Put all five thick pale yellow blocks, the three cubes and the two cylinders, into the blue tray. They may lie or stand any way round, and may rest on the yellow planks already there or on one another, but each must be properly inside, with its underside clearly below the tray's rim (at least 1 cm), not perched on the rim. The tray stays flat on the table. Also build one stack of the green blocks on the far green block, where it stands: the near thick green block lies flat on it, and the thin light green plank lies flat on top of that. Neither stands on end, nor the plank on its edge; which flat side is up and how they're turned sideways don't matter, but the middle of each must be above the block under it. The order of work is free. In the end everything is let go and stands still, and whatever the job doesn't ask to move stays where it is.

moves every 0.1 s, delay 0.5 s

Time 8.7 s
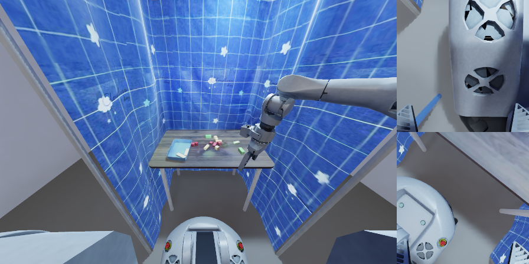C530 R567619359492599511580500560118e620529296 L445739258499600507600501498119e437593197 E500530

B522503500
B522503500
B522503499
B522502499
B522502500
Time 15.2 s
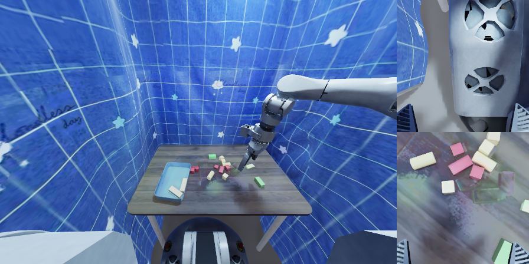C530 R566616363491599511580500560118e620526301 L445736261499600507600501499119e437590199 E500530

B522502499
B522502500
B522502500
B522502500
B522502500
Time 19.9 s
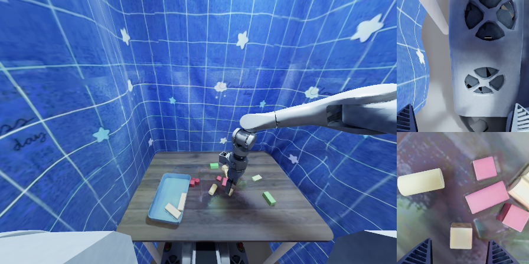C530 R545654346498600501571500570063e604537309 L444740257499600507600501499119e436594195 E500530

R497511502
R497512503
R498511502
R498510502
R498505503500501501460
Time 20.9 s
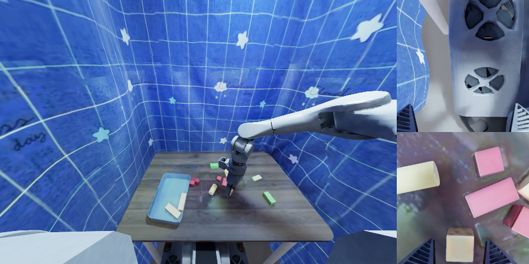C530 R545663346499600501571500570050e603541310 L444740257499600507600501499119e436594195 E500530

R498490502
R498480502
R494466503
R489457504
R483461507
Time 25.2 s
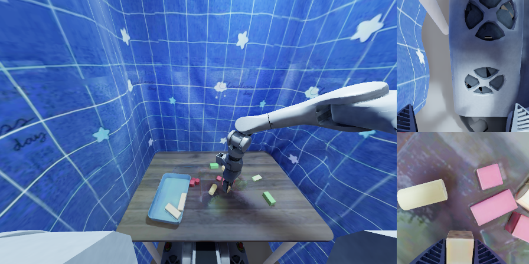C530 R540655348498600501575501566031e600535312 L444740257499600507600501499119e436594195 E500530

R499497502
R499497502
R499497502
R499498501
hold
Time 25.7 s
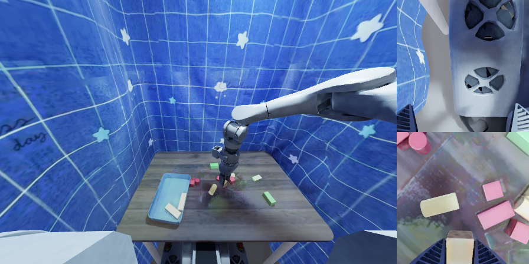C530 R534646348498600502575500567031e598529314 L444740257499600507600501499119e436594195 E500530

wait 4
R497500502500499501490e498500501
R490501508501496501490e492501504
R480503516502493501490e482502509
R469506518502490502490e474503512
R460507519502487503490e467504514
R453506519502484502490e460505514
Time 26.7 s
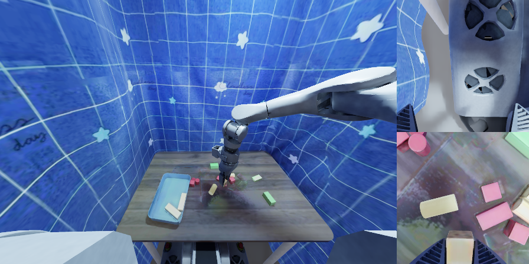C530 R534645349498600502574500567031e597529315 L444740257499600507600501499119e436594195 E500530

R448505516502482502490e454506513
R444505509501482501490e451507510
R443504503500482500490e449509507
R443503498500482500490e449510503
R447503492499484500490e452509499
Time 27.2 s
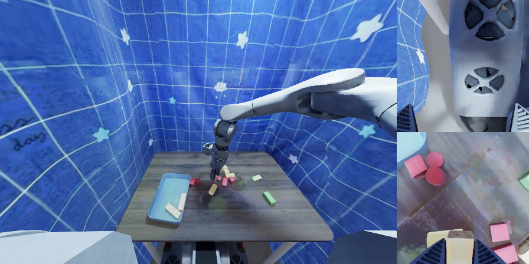C530 R519646359493600506561500579031e585530319 L444740257499600507600501499119e436594195 E500530

R452501488499486499490e455509496
R458500487499488499490e459509494
R466500486498490499490e466508493
R476500488498493499490e474506494
R486500491499496499490e484504496
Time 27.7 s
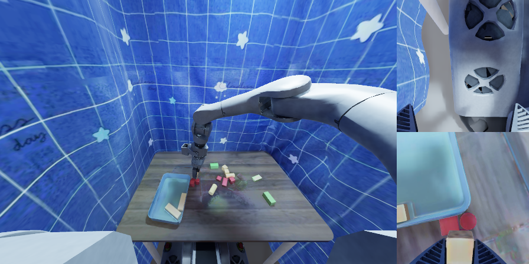C530 R491647363490599505533499594031e561533323 L444740257499600507600501499119e436594195 E500530

R494501496e493502498
R499502499
hold
R502502500
R502502500
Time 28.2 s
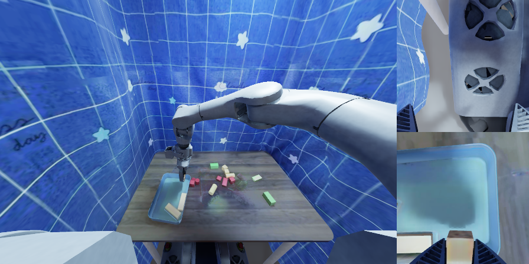C530 R474646358491600501516500599031e545536321 L444740257499600507600501499119e436594195 E500530

R501502500
hold
hold
hold
hold
R500506500
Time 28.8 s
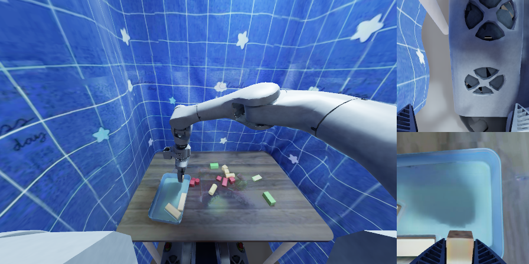C530 R473646357491600501515500599031e543536320 L444740257499600507600501499119e436594195 E500530

R500512501
R499514500
R498514499
R498514500
R498515500
R498515500
R499515499
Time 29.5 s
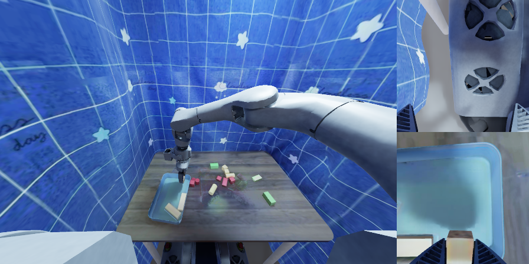C530 R474649357491600501515500599031e543538320 L444740257499600507600501499119e436594195 E500530

R498513499
R498513500
R498514499
R498509499500500500516
R499503499500500500516
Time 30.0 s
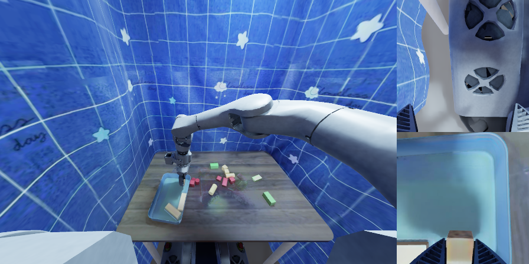C530 R473657358491600501515500599031e542543319 L444740257499600507600501499119e436594195 E500530

R499500500500500501512
hold
hold
R498499499
R498499499
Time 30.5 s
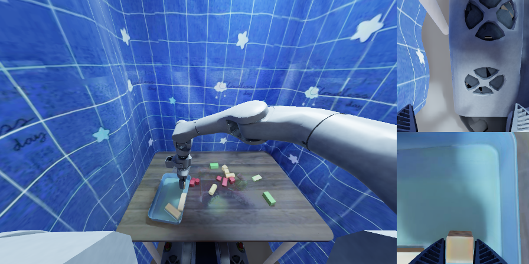C530 R473662358491600501516500599039e541547318 L444740257499600507600501499119e436594195 E500530

R498485499
R498470500
R516458510501500499516
R532453517501500499516
R524470513500501499509
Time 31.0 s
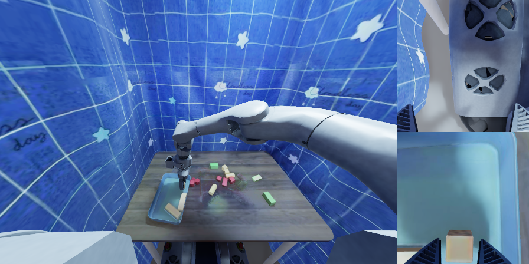C530 R474662358491600501515500599045e542546318 L444740257499600507600501499119e436594195 E500530

R509488507e505485502
R503498501e500492500
R500497502
hold
hold
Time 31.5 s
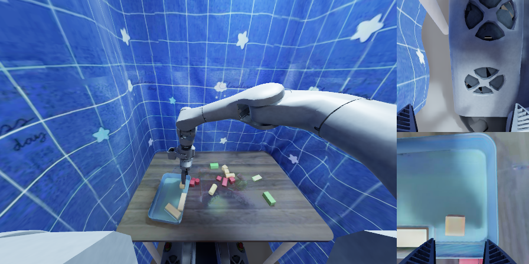C530 R478647360490600501515500599059e548536321 L444740257499600507600501499119e436594195 E500530

hold
R512501511500505500500e508500501
R543505536500519501500e526503504
R584510564501536502500e547506504
R620514573501547501500e561510501
R636515564501549500500e564511496
R629514542500542499500e556510492
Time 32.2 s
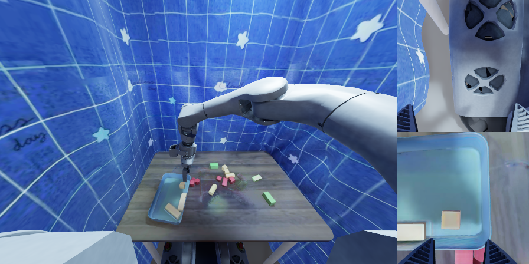C530 R480645361491600501516501599059e551533322 L444740257499600507600501499119e436594195 E500530

R590509521500528499500e538507492
R540505506500512500500e518503496
R511503499
hold
hold
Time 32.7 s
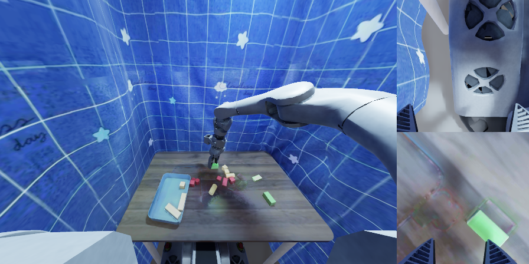C530 R529651389492599508574501567059e571536322 L444740257499600507600501499119e436594195 E500530

hold
R499506500
R500512500
R500516499499501500500
R500512499
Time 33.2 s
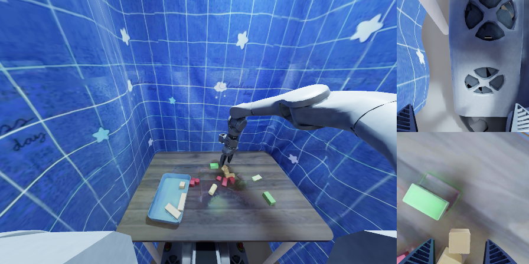C530 R546652392494599509585500553059e580538321 L444740257499600507600501499119e436594195 E500530

R500512499
R500514500
R500513500
R500511500
R501511500
R500508500500500499460
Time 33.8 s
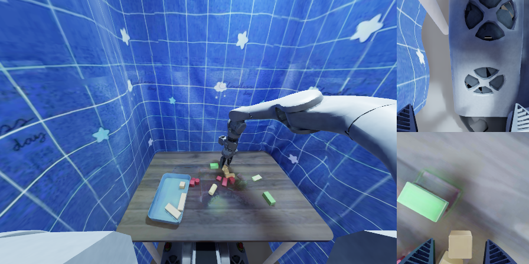C530 R546658392494599509585501552059e578541321 L444740257499600507600501499119e436594195 E500530

R500503500500500499460
R500501500500500500479e500497500
R502501499500500500488
R502500500500499499488
R500500499500499499488
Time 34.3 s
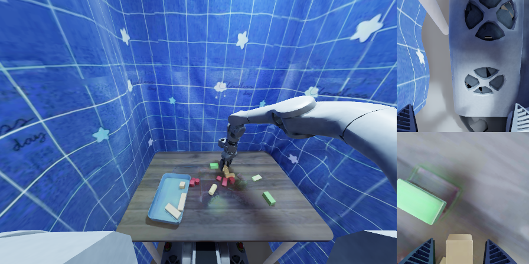C530 R546663392494599509585501552050e577545320 L444740257499600507600501499119e436594195 E500530

R500490499
R501481499
R497466498
R490457496
R487461495
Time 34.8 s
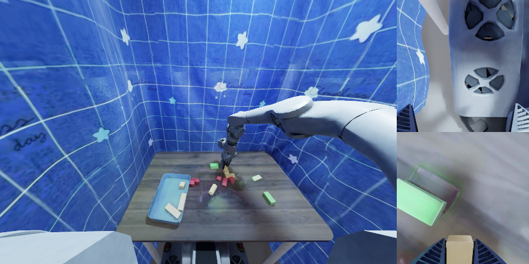C530 R546663392494599509585500552031e576543321 L444740257499600507600501499119e436594195 E500530

R485469494
R491483496
R498493499
hold
hold
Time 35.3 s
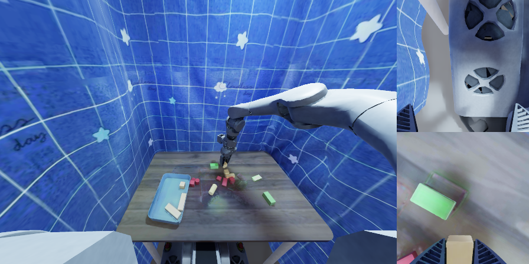C530 R543651391494599509585500553031e579536321 L444740257499600507600501499119e436594195 E500530

hold
R481500494500496500490e493500502
R432502476500484500490e471501505
R378505446499470500490e445503507
R349508413499461499490e426506503
R407507438500475499490e452505500
R418506425499476500490e455505495
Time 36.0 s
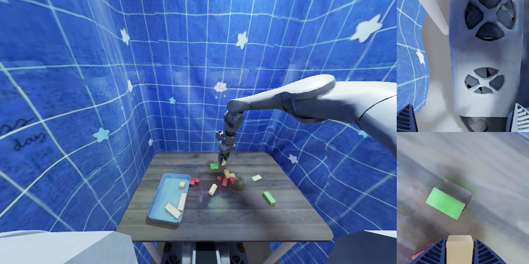C530 R539645389495599509584500553031e577532321 L444740257499600507600501499119e436594195 E500530

R411503413500472501490e448505491
R426502418498476501490e456505490
R470502464500490500490e480503494
R494502492
R499501498
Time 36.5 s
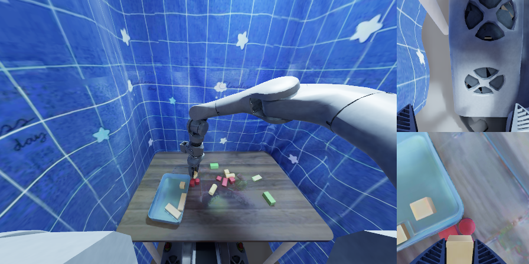C530 R488646362492599506552499585031e556533323 L444740257499600507600501499119e436594195 E500530

R499501498
R499501498
R499501498
hold
hold
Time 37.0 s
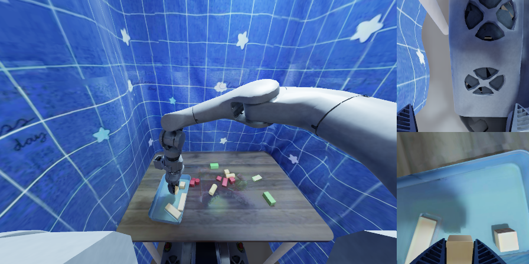C530 R466647340490599504531500595031e542534320 L444740257499600507600501499119e436594195 E500530

hold
hold
hold
R500506500
R500512500
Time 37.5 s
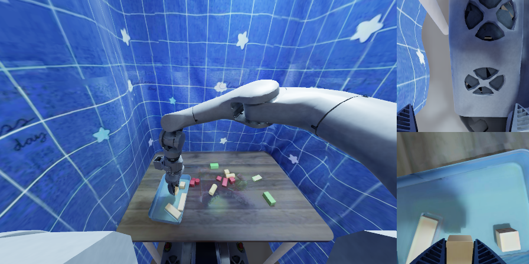C530 R466647339490599503530500595031e542535320 L444740257499600507600501499119e436594195 E500530

R501516502
R500516501
R500513501
R501513501
R501515502
R501516501
R501513501
R501512501
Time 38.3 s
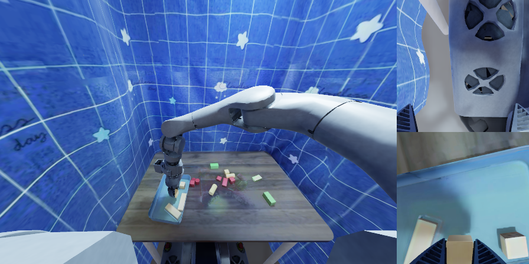C530 R465653339490599503530500595031e541538320 L444740257499600507600501499119e436594195 E500530

R501513501
R501509501500500500516
R501504501500500500516
R502501502500500500512
R502501502
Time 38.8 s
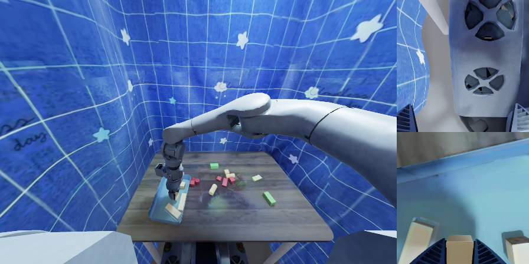C530 R465659339490599503530500595031e540542319 L444740257499600507600501499119e436594195 E500530

R502501502
R502501502
R502500502
R501486502
R501472501
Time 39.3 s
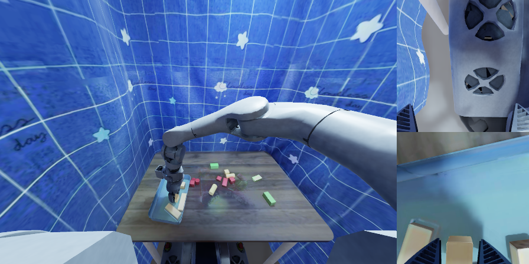C530 R465662339490599503530500595045e540543318 L444740257499600507600501499119e436594195 E500530

R515458507500500500540
R530453514500499499540
R523469512501500499527
R508488505501500500510e507486502
R501497499500500500505
R499498500
R499499499
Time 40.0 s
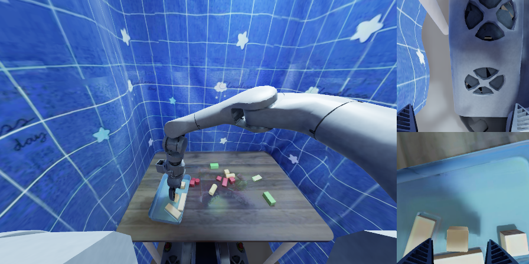C530 R468651340489599502530501595072e544537320 L444740257499600507600501499119e436594195 E500530

hold
hold
R507500506500503500500e506498501
R526501523500512501500e521496504
R552503546501524501500e542493505
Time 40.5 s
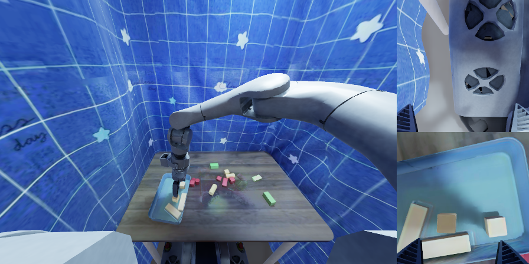C530 R472646343490599503530500595089e549531322 L444740257499600507600501499119e436594195 E500530

R578503562501535501500e558491503
R599502566501542501500e569491497
R613501559501547500500e574491490
R618502544500548499500e571493483
R610502526499543499500e562495478
R588502511499534499500e549497479
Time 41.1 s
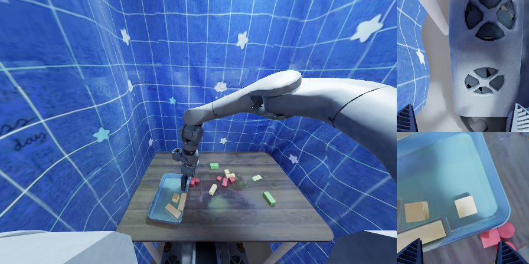C530 R488647354490599505552501585089e560529323 L444740257499600507600501499119e436594195 E500530

R554501504499522500500e530498485
R522500501499509500500e512499493
R506499501
R502500501
hold
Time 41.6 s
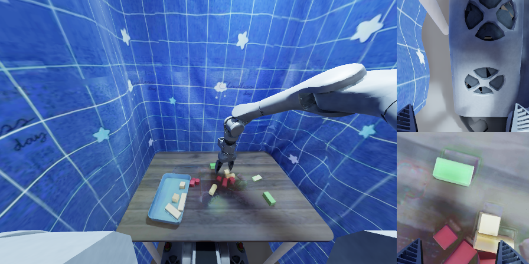C530 R542649373498600508597500524089e591526317 L444740257499600507600501499119e436594195 E500530

hold
hold
hold
hold
hold
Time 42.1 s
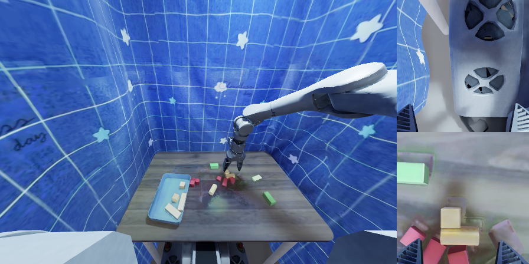C530 R552649374499600508599500510089e598526314 L444740257499600507600501499119e436594195 E500530

hold
R499505499
R499511499
R499515500501499500500
R499512501
R498512500
R499514501
R500513502
R500511502
R500511502
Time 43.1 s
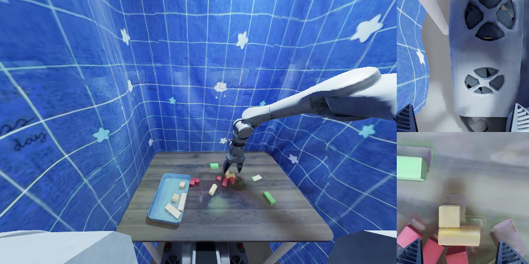C530 R552653373499600507599500511089e597528314 L444740257499600507600501499119e436594195 E500530

R501508502500500500460
R501503502500500500460
R501501500500499500476
R500501500500499500489
R500501500500500500490
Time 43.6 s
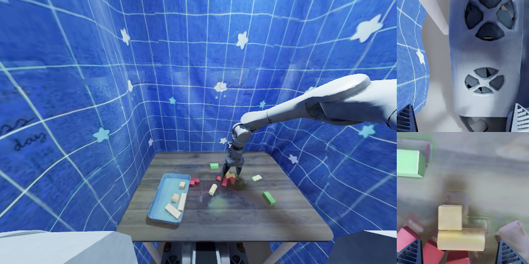C530 R552659373499600507599500512089e596531315 L444740257499600507600501499119e436594195 E500530

R501501500500500500490
R501491500
R500481500
R496467499
R491458498
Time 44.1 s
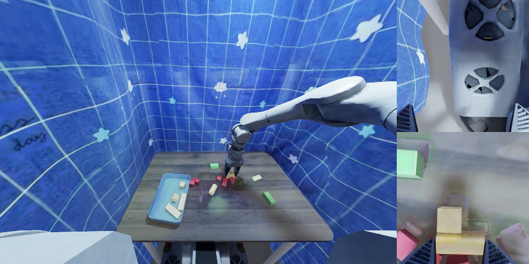C530 R552660374499600507599500512057e596532315 L444740257499600507600501499119e436594195 E500530

R485461498e504483497
R482468498e501487499
R490485497
R497493501
R499497501
R499498501
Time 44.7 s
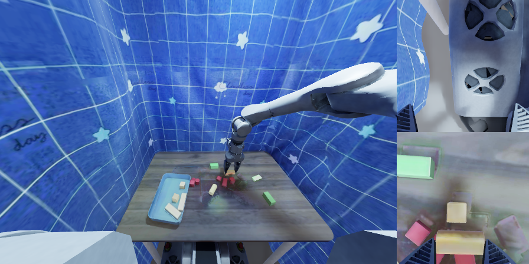C530 R549648372499600507599500512057e597525314 L444740257499600507600501499119e436594195 E500530

R499498502
R499498502
R499498501
hold
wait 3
R494500502501498500490e497501501
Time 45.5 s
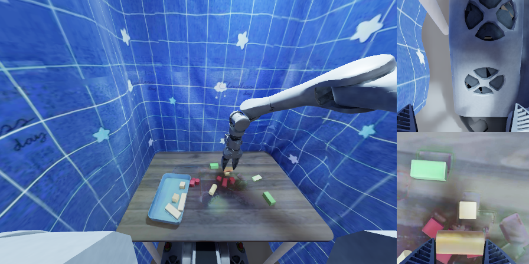C530 R546642371499600507599500512057e597523314 L444740257499600507600501499119e436594195 E500530

R479500507502491500490e486503507
R459501510503483499490e470506514
R437504506503476499490e455510519
R419506498503470499490e443515519
R406508486501467499490e433519515
R399510471500467499490e426522509
R399511456499469499490e426524501
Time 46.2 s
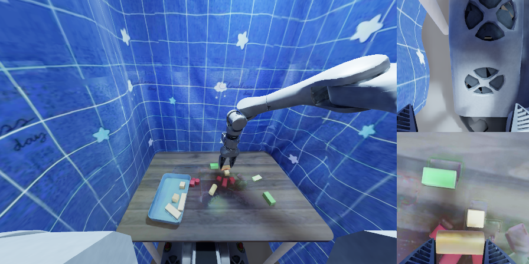C530 R539641375498599510598499520057e592523316 L444740257499600507600501499119e436594195 E500530

R406510445497471499490e428524493
R418509441496475499490e435522487
R434507442496480499490e446519484
R453505451497485500490e461514485
R474505467498491500490e478509490
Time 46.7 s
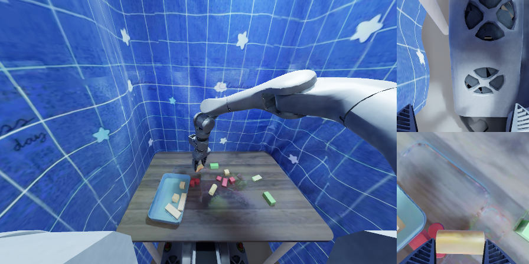C530 R494641372492599514574496567057e563531323 L444740257499600507600501499119e436594195 E500530

R492504485499496499490e490504495
R500502495
R502502499
R503502499
R503502499
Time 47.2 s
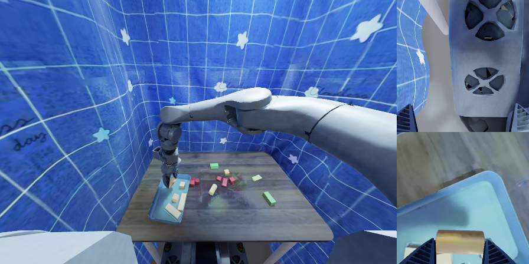C530 R459643349488599507546500589057e536539318 L444740257499600507600501499119e436594195 E500530

R503502499
R502501499
hold
hold
hold
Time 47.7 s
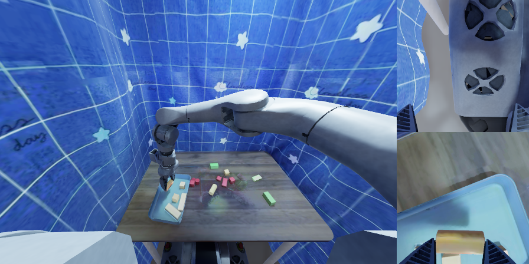C530 R457643347488599506544500590057e534540317 L444740257499600507600501499119e436594195 E500530

R501507500
R501513500
R500515500
R498515500
R498513501
R498513501e497501498
R498514501e497502498
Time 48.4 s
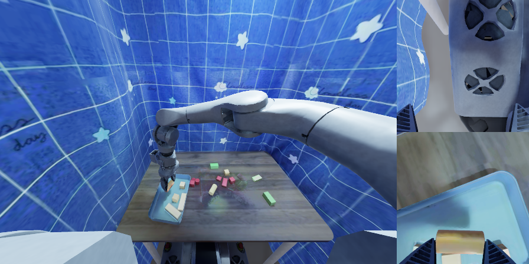C530 R458645346489599506544500590057e534541317 L444740257499600507600501499119e436594195 E500530

R495511502
R497511502
R498512501
R498513501
R498508501500500501521
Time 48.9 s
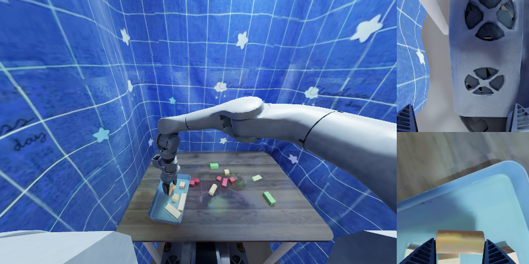C530 R458653346489599505544500590057e533544316 L444740257499600507600501499119e436594195 E500530

R498503501500500501521
R498500502500501500514
R499500502
hold
hold
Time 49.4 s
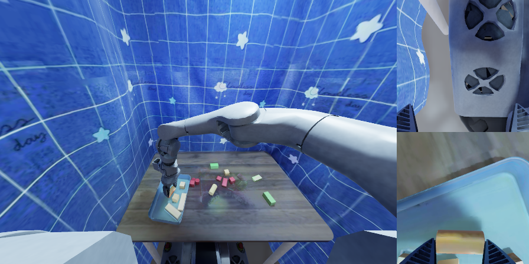C530 R458658346489599505544500590060e532547314 L444740257499600507600501499119e436594195 E500530

hold
R500493500
R500485500
R507477504501500500486
R514474508501500500486
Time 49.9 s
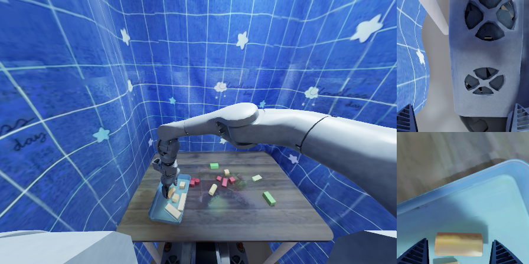C530 R457659347489599505544500590075e532547314 L444740257499600507600501499119e436594195 E500530

R518473511500500500493
R518473511
R510483507
R503492505e506490503
R499496501e502493501
R496497501
